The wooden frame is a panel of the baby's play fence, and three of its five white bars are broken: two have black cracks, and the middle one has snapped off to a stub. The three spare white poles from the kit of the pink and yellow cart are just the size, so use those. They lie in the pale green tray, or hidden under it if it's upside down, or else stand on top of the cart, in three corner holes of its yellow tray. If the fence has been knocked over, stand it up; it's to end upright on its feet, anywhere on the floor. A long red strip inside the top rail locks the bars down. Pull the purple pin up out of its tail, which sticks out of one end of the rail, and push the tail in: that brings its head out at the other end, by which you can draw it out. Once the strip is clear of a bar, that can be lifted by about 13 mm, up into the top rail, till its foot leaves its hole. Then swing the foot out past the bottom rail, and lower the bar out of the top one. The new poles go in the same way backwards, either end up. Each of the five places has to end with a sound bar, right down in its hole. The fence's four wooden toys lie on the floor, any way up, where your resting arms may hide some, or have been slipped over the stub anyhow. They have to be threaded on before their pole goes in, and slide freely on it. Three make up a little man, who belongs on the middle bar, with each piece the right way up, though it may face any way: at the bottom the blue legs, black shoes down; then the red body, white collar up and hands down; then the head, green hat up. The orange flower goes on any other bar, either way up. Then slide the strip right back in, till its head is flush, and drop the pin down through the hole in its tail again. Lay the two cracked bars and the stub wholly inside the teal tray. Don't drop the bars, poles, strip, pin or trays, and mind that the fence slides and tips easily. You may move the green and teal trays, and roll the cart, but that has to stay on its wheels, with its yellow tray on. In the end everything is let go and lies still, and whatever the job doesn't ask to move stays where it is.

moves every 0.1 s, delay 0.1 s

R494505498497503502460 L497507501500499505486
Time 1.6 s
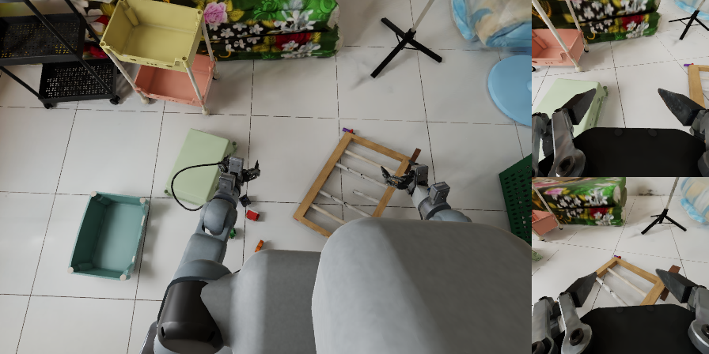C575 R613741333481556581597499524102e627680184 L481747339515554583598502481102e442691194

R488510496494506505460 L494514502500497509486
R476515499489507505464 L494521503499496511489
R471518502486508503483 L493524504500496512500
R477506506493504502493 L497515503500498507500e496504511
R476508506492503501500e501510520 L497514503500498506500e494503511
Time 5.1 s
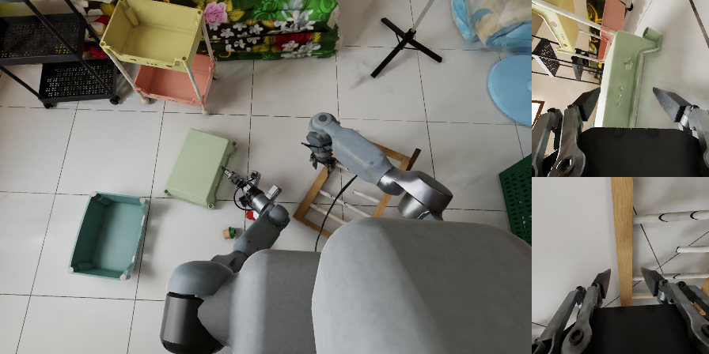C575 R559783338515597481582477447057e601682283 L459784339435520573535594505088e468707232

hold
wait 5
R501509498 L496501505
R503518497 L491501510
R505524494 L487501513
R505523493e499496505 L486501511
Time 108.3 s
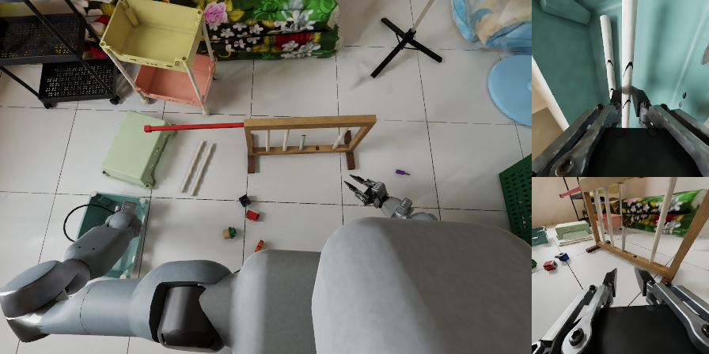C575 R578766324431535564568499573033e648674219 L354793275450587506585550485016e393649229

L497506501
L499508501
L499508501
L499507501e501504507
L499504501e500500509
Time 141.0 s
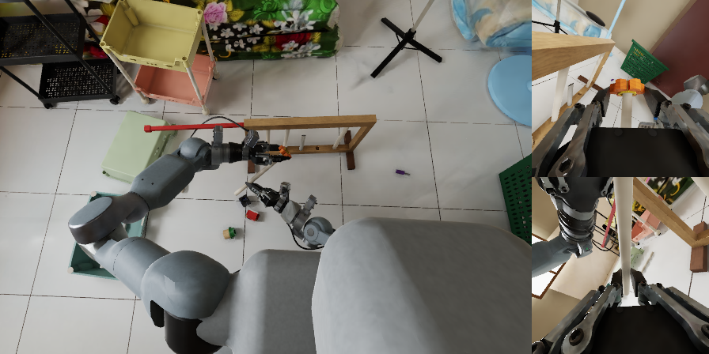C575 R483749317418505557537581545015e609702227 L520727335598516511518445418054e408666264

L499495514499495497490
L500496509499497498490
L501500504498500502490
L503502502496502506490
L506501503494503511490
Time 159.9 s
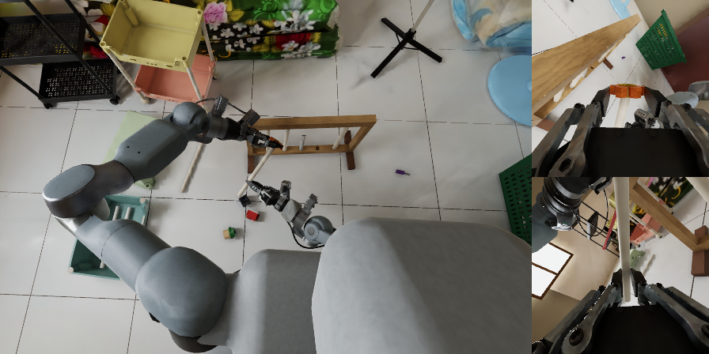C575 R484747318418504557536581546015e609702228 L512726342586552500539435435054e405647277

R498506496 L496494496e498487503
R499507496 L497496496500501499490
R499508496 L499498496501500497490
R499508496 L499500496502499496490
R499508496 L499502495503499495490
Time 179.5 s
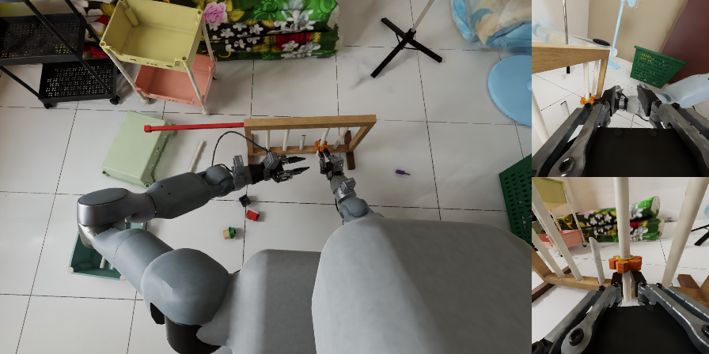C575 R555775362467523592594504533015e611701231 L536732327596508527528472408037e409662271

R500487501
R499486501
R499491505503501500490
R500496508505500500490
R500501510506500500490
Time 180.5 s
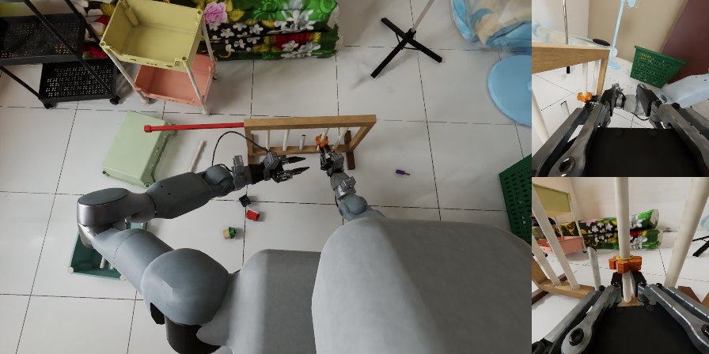C575 R555771366467514593594501533015e607702234 L536732327596508527528472408037e409662271

R500505502501501500490
R500505503
R500505500
R501505498498500500490
R501504497
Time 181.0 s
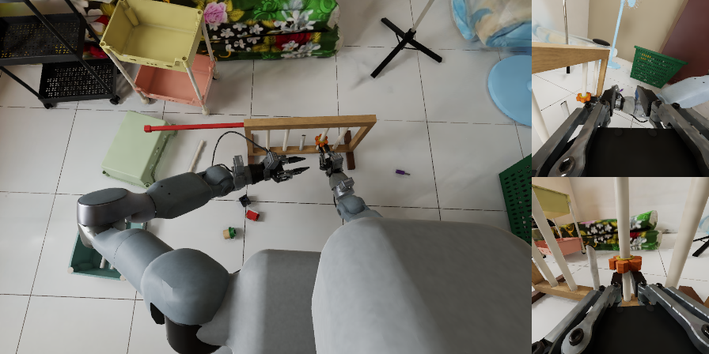C575 R555772367468513594595501532015e604703235 L536732327596508527528472408037e409662271

R501504496498500500490
R501504498499500500490
R500504501501500500490
R500504501
R500503501
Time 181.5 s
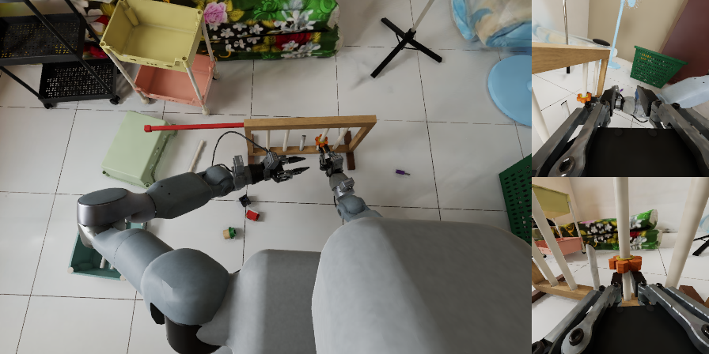C575 R555773367468513594595501532015e604703235 L536732327596508527528472408037e409662271

hold
hold
R500501501500500500514 L501506501502495501500
R500501501500500500507 L502512503504491503500
R500500501500500500505 L504519503503488504500
L505524508503486504500
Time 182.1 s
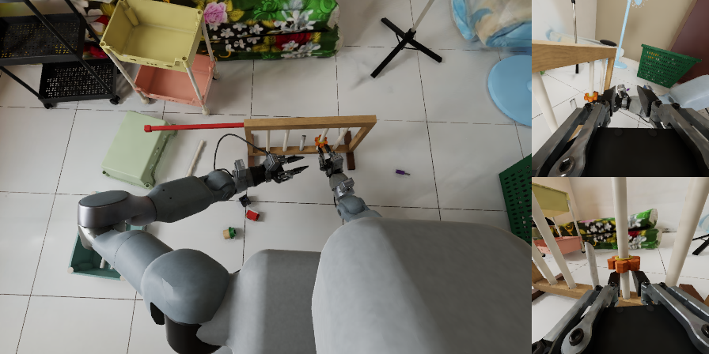C575 R556774367468513594595501532022e604703235 L535736330592510537538478410037e409664269

L505523508502487503500e510524485
L503521509501488502500e510525483
R499506501497500499500 L500520515501487502500
R499513500494500498500 L501519514501488502500
R498515500494499498500 L501517513501489502500
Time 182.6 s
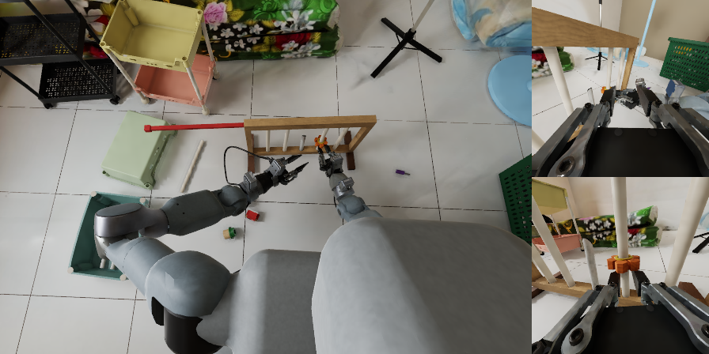C575 R556776367468517593595501532022e604703235 L536747337580514558559484421037e414674264

R499516500493499498500 L500517513501490502500
R500518500493500497500 L501516513502490501500e516522486
R499517500493500497500 L501516512502490501500e517523484
R498512500495500498500 L499517512500489501500
R498507500497500500500 L498516512500489502500
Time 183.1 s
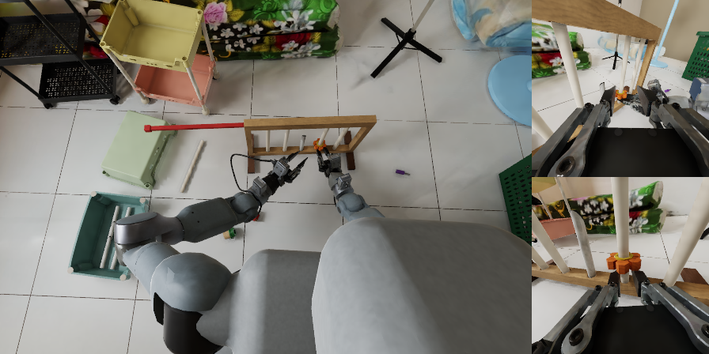C575 R556784367469529590595501532022e604703236 L536754344568514572574489433037e421683260

R498504497 L500514511501490502500
R500502495 L502514509501490501500e521520487
R502502490 L501514509502489501500e523521485
R504502485 L500515509501488502500
R505501482 L500514508501489502500
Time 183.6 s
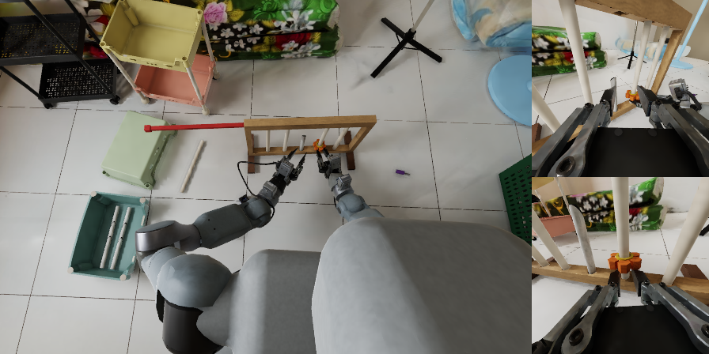C575 R556786365469531590595502532022e605703235 L536761350552514585586493449037e431692256

R505500481 L501512508502489501500
R506493475 L501513506502486502500
R508487470 L502514506503484503500e541521483
R511485467499496499512 L504512502503486503500e539518483
R512484468499493499512 L499513501501488502500
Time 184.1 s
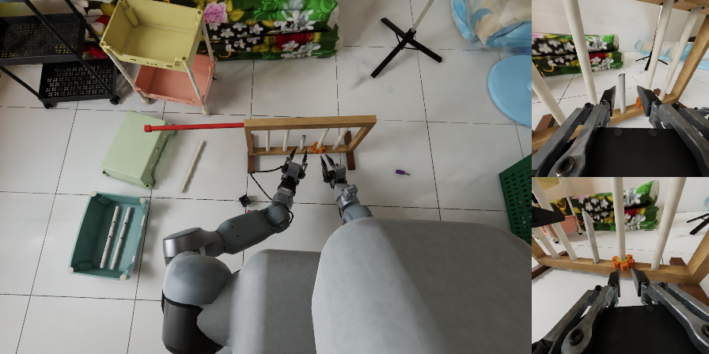C575 R560783353469532589595501533023e613700225 L536766354529510595596499470037e446700252

R509489481500495500509 L498508500500494501500
R509492481500493500500 L500503500
R513490475500489500500
R522492472499488498500
R519491473499488499500
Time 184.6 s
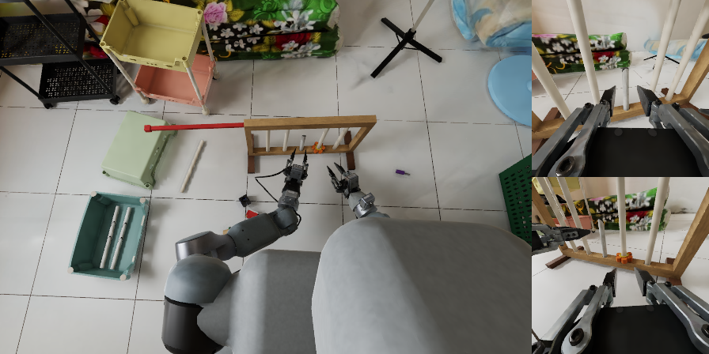C575 R567778341456533584589500546033e627693218 L536768355522510597598501478037e453702250

R515489476500489500500
R515492478500491499500
R511494482500493499500
R506496489500495500500
R505497491499496500500
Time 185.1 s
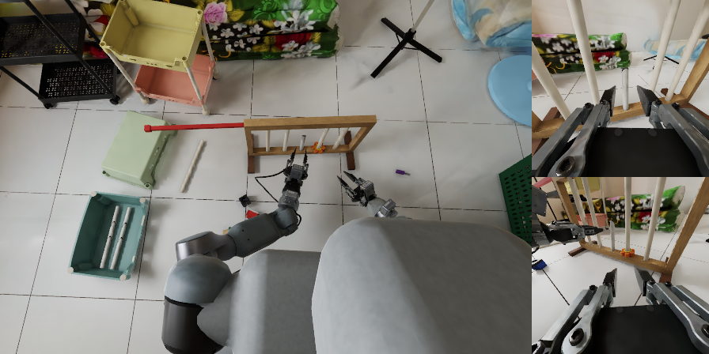C575 R574774331443534575580499560033e638684215 L536768355522510597598501478037e453703249

R506498491499496499500e503496493
R506498491500496499500e502497492
R505498492
R505498493500498500500
R505499492499497500500 Le502502495
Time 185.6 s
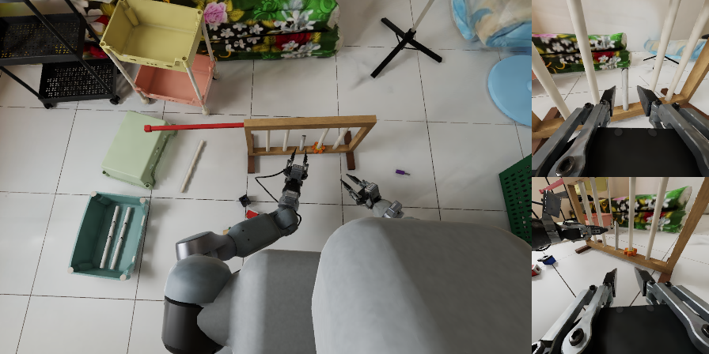C575 R577772327439534572576499565033e640682213 L536768355522510597598501478037e453703249

R505497494500497500500 Le502502495
R504498495
R503500497
R501501497
hold
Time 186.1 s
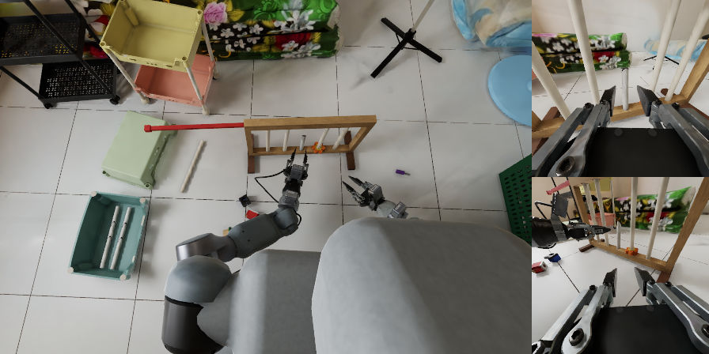C575 R578771325437534570574499567033e641681213 L536768355522510597598501478037e454703248

hold
hold
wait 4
L502502509
L504505518
L504504523
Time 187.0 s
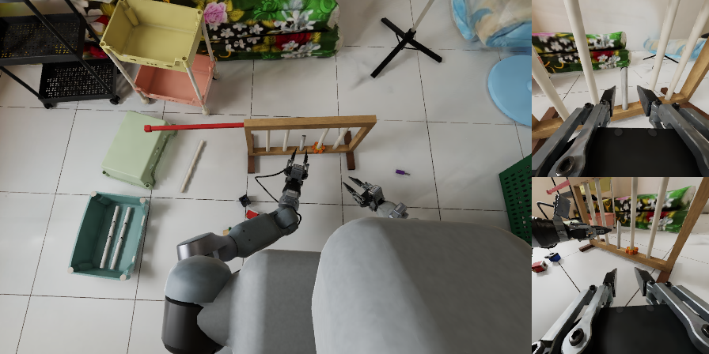C575 R578772324437534570574499567033e641680213 L537769356522510597597501478037e455703249

L503503521
L502504517
L501502512
L500501510
L501501509
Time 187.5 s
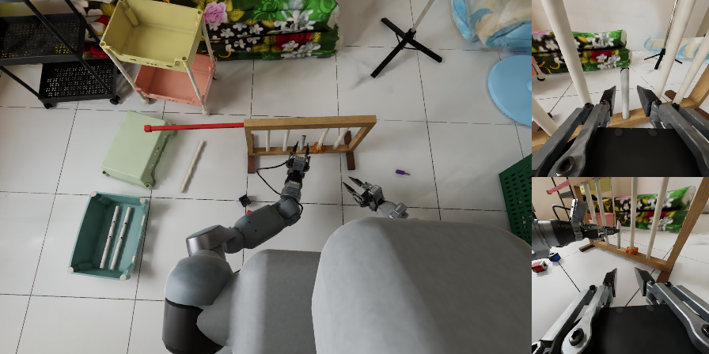C575 R578772324437534570574499567033e641680213 L539771364522510597597501478037e461703254

L501501510
L501501509
L500500509
L501500509
L500499507
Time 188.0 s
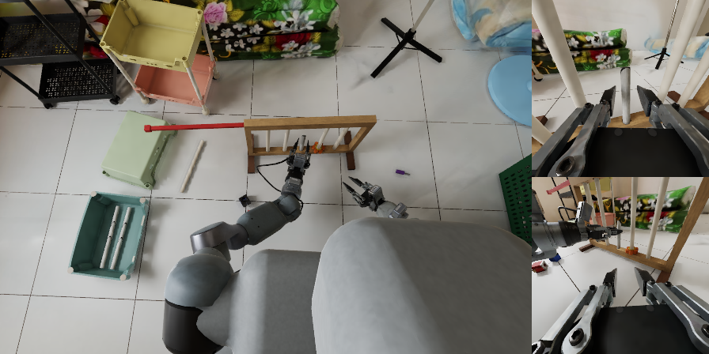C575 R578772324437534570574499567033e641680213 L540773367522510597597501478037e463703256

L500499504500499500463
L499499502500499500463
L500499502500499500474
L499499502501500500486
L499498502501500500486
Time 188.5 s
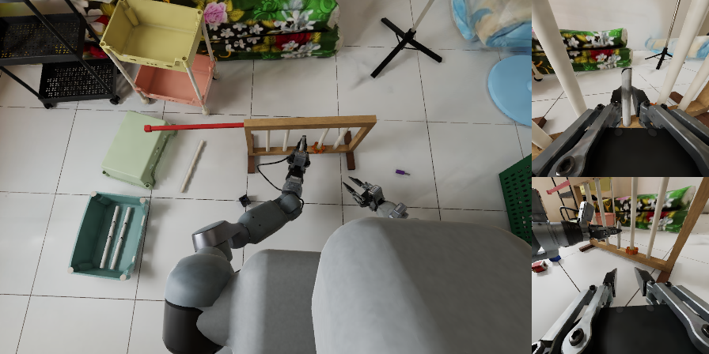C575 R578772324437534570574499567033e641680213 L540773368521510597598501478015e464703256

L499499501500500500486
L499498502
L499498502
L499498502
L499498501
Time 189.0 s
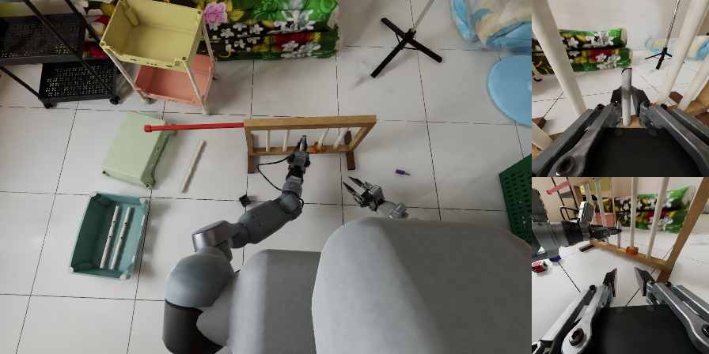C575 R578771324437534570574499567033e641680213 L540773368522511597598501478015e464703256

L499498501
L499499501
L499499501
L499498501
L499498501
L499499501
L499499501
L499498501
L499498501
L499499501
L499499502
L499498502
L499498501
L499499501
L499499502
L499498502
L499498501
L499499501
L499499502
L499498502
L499499501
L499491502
L499483502
L500479501
L505478501
L505488497
L499496493
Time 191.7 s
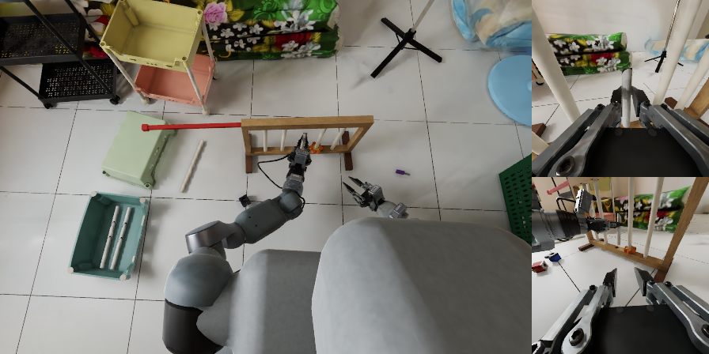C575 R578771324437534570574499567033e641680213 L540766369522510597598501478015e460703255

L500497478
L501496466
L503498469
L499497470498500500490
L493494468497498501490
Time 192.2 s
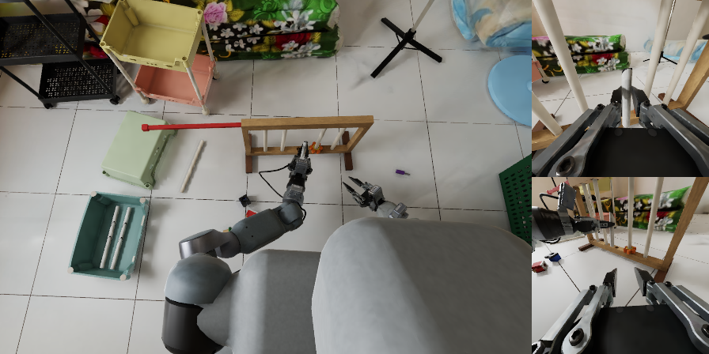C575 R578771324437534570574499567033e641680213 L539765358521511597598502479015e455703250

L496497476
L490497482495497501490
L475495484492494503490
L476495485493495502490
L478493485493495501490
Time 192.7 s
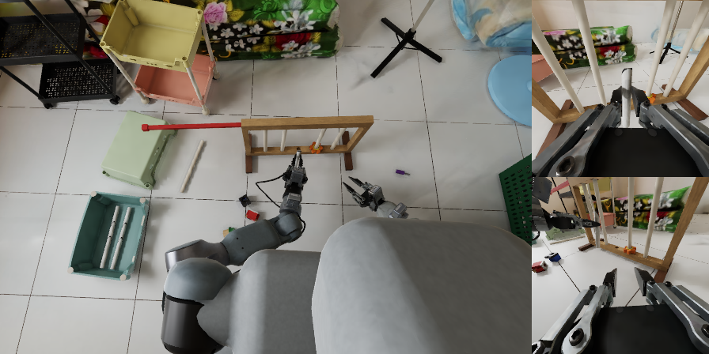C575 R578771324437534570574499567033e641680213 L531763347514520597599504485015e446701243

L472494483491493502490
L468494481490492503490
L482494488494495501490e490497485
L482494489495495501490e491497484
L473496485492494503490
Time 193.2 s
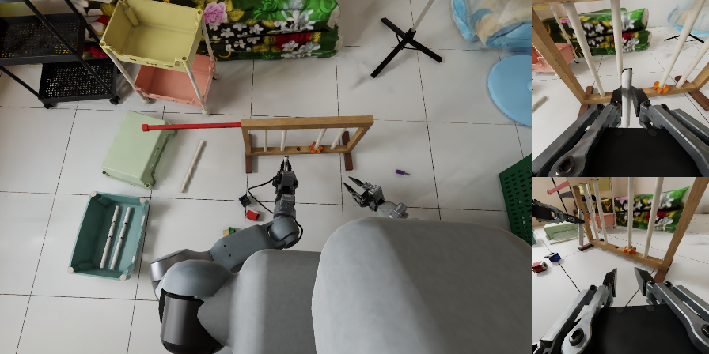C575 R578771324437534570574499567033e641680213 L519761340503534594600508494015e438699237

L467495482490493503490
L480494489494495501490
L482494489494495501490
L474496484491493503490
L468494483491492503490
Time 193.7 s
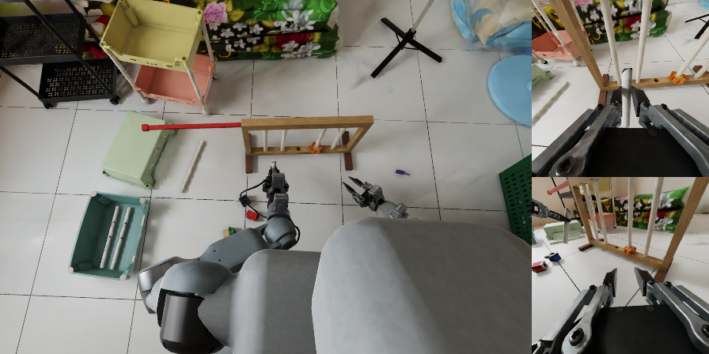C575 R578771324437534570574499567033e641680213 L506760333491547588599513503015e433696231

L481495489495496501490e495497485
L480496489494496502490e496497483
L472497484491493503490
L468494483491492503490
L479495489495495502490
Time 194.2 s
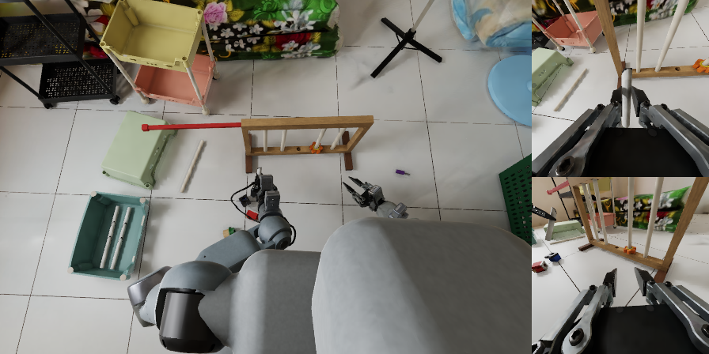C575 R578771324437534570574499567033e641680213 L492758325479558578597519512015e430694225

L479496489495496502490e500497482
L472498484492494502490e501497477
L467497482491492502490
L478496489494495502490
L477497489495496502490
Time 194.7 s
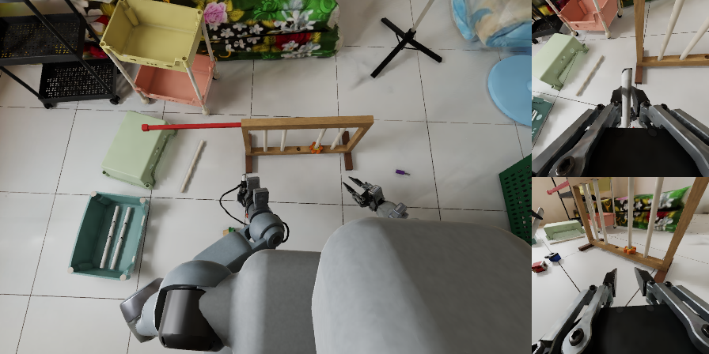C575 R578771324437534570574499567033e641680213 L479757318469566568595526518015e428692217

L470499485493495502490e498494482
L465498483492494503490e499494479
L476499488494495501490
L477499489495496501490
L470500486494496502490
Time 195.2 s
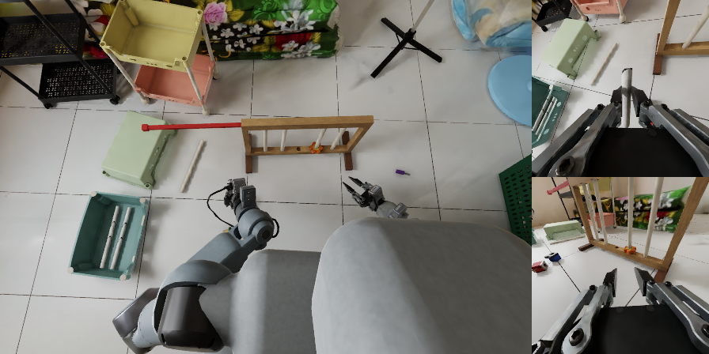C575 R578771324437534570574499567033e641680213 L466756311462573557592531522015e427689211

L464500485493495503490
L475499490496497502490
L475499490497497502490
L471502486495497501490
L464502485494496502490
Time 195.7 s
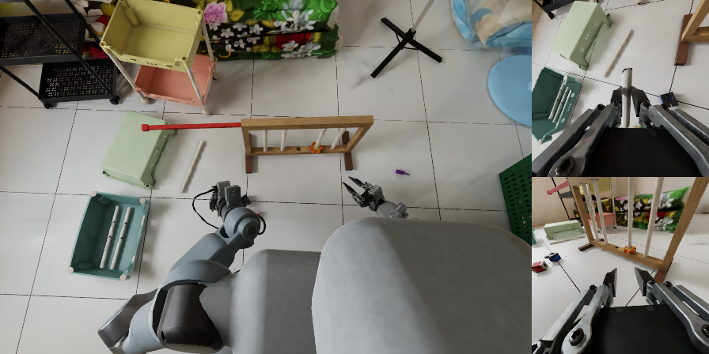C575 R578771324437534570574499567033e641680213 L452757305456576548590536525015e421684208

L475500490496497502490
L475501490496498502490e481484504
L471504487495498501490e474477506
L463503488496497502490
L475503490497498501490
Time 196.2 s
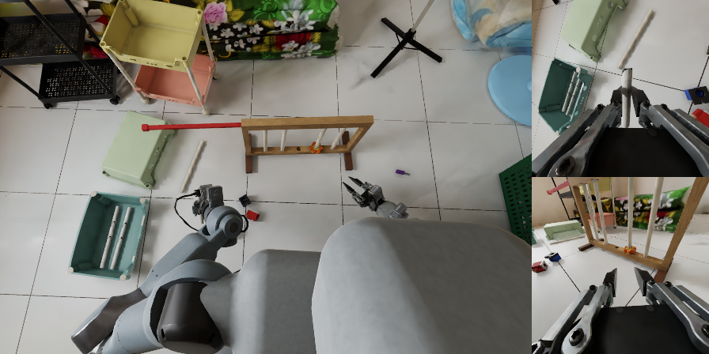C575 R578771324437534570574499567033e641680213 L438758299453579539588540525015e412675209

L474504490497498501490
L470506488496498500490e476471507
L462506486496498501490e473465510
L472503491497499502490
L474506489
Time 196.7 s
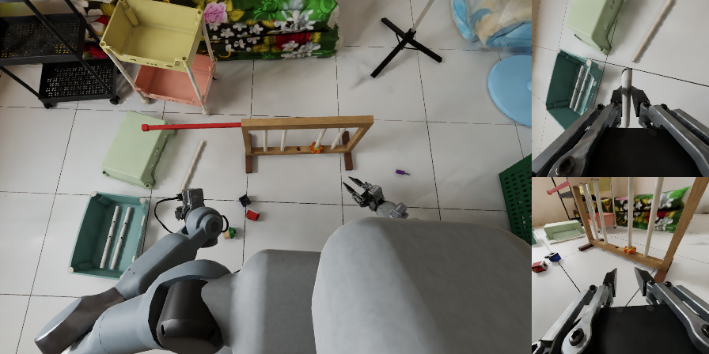C575 R578771324437534570574499567033e641680213 L424760294451581533587542526015e403663210

L470508489498500500490
L462508486496499501490e481466509
L473505490497499501490e486475510
L473506492
L470510489498500499490
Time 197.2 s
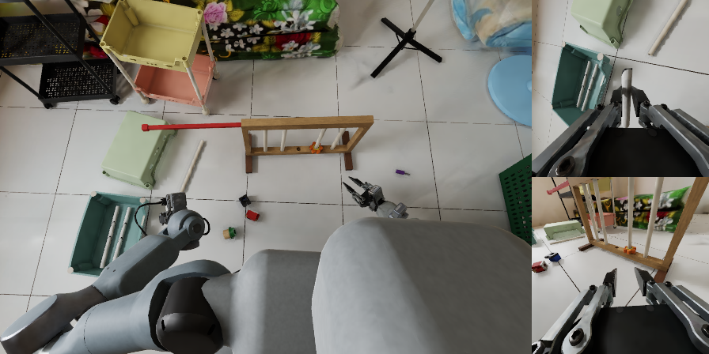C575 R578771324437534570574499567033e641680213 L411763290451582530587543524015e396651213

L462510487
L472506491
L473507489498500501490
L469508490
L461509488498500500490
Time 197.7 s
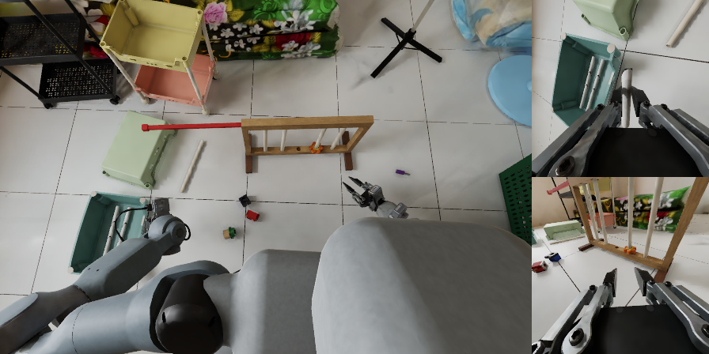C575 R578771324437534570574499567033e641680213 L397767285452583528588543523015e392641215

L472507490
L471506491
L469508490498500500490
L461509487
L472506491
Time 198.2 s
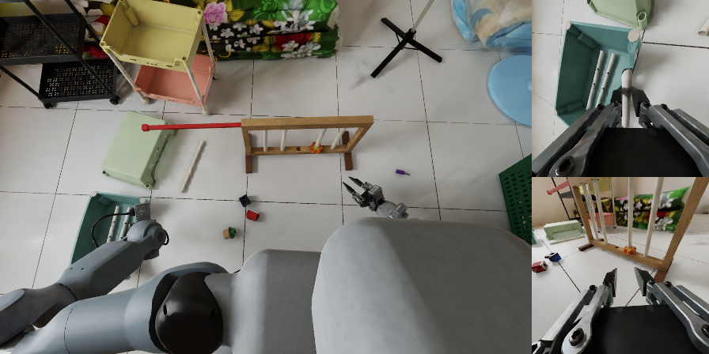C575 R578771324437534570574499567033e641680213 L382771281453585526588542521015e390634217

L472507490498500500490
L469508491
L460508489498500500490e500498498
L475506492e501501497
L478513493495501497490
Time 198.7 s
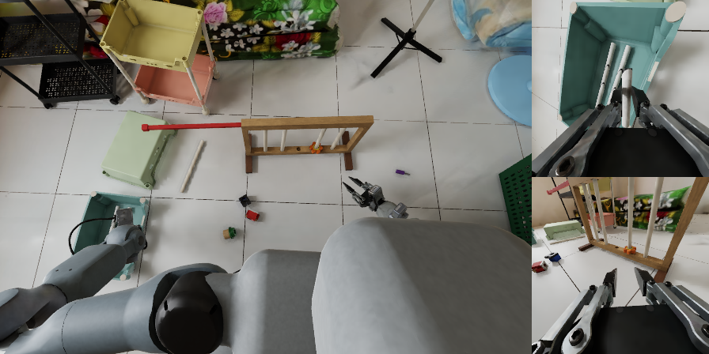C575 R578771324437534570574499567033e641680213 L368775277455586524589541519015e389631218

L480523493491503493490
L476517495493502496490
L486518499492503494490
L495524498489505490490
L493516502493502494490
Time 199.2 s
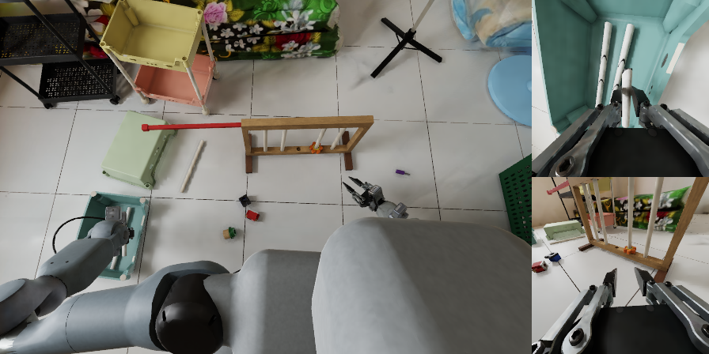C575 R578771324437534570574499567033e641680213 L363785274468594513595531507015e390636222

L494514502495501496490
L499516500495502495490e503516511
L498515500496501496490e503515513
L496511501496501498490
L498508501497501498490
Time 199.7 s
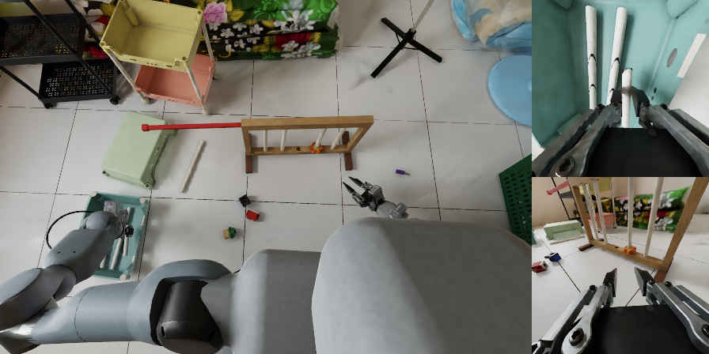C575 R578771324437534570574499567033e641680213 L362793274477597504597523501015e391644226

L499507501
L498507500
L500508498e500502507
L500508499e500501509
L497507500
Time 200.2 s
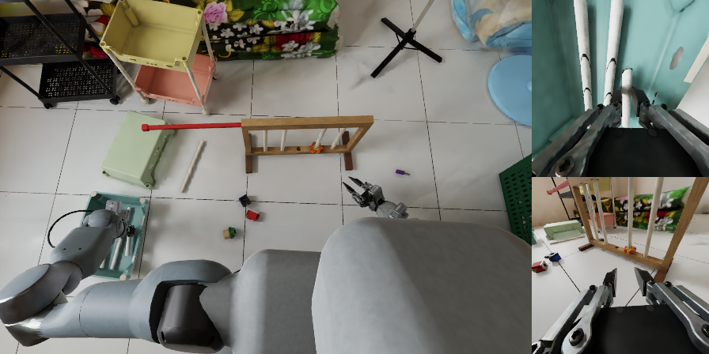C575 R578771324437534570574499567033e641680213 L362797274479598502598521500015e392648228

L497504501
L500503500
hold
L500500501501500500514
L501500500500500500512
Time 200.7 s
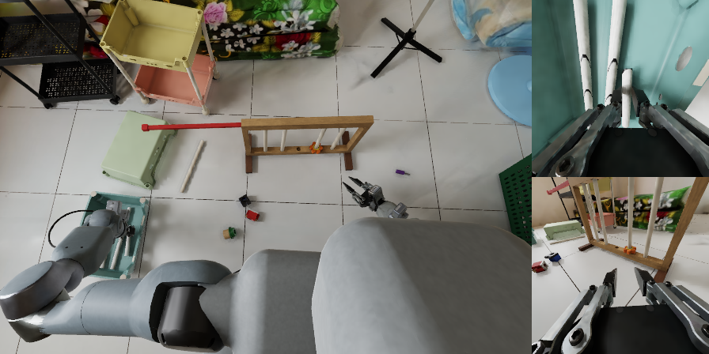C575 R578771324437534570574499567033e641680213 L361798274478598502598522500016e393649229

L501500499500500500510
hold
hold
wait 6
R485495500499498504500 L501490501
R471490500498496509500 L503480502
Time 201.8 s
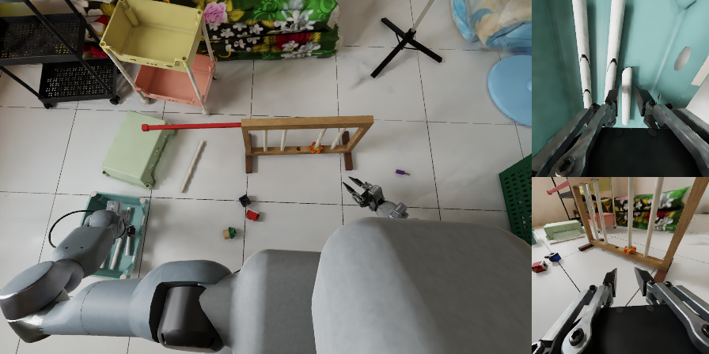C575 R578771324436534569574500568033e641681213 L362797274478598503598522500026e392648229

R462487501499495511500 L501479507500501499508
R463488500499495511500 L502485509501502498508
R465489499498495511500 L500487509501502498506
R477494500499497507500e486512499 L500491506e497488509
R477494501499497507500e484513498 L498488513501503497500e497486511
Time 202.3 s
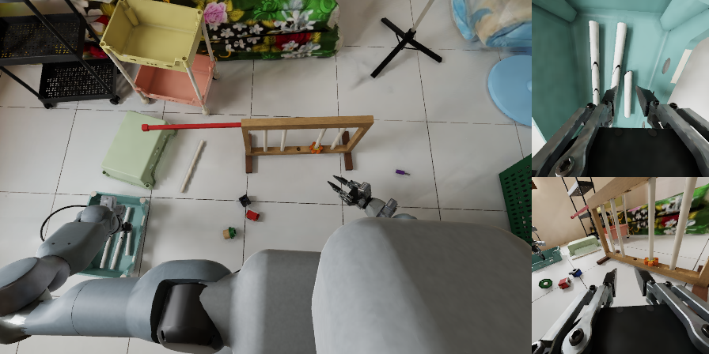C575 R561765324425523562566515574033e637685216 L361789278480598504598520499033e390639231

R473492500498497509500 L497482520502505495500
R467490500498496511500 L491477526503505496500
R477493501499498507500 L492484517502503498500
R477494501499497507500 L497485519502504497500
R471492499498496509500 L500481524503505495500
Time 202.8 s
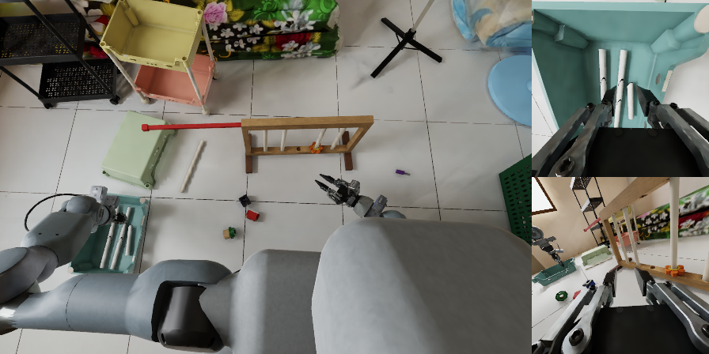C575 R548760323419513557559526577033e630691217 L360781286488599508599513493034e389633235

R464489500498496511500e476516506 L497476531504506495500
R476494500498497507500e481512502 L496484521503504497500
R479494502498498507500 L502487522503504497500
R474492501498497509500 L509486526504506495500
R464489501499496511500 L511482533506506495500
